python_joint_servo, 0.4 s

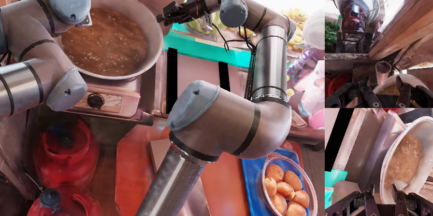R joints 84 -48 54 -86 -52 -40, 766 -82 323, -6 63 -77, -50 65 57, 43. L joints 52 -96 111 -108 -59 46, 514 239 364, 35 36 -87, 92 6 39, 66. Camera -3 -1 1065, 49 -17 -85, 19 -93 30
right.servo_j([1.466, -0.834, 0.934, -1.504, -0.901, -0.695])
right.gripper.move(0.043)
left.servo_j([0.901, -1.680, 1.942, -1.885, -1.038, 0.794])
left.gripper.move(0.066)

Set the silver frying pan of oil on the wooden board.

right.servo_j([1.484, -0.825, 0.960, -1.551, -0.898, -0.675])
right.gripper.move(0.044)
left.servo_j([0.932, -1.648, 1.974, -1.964, -1.041, 0.827])
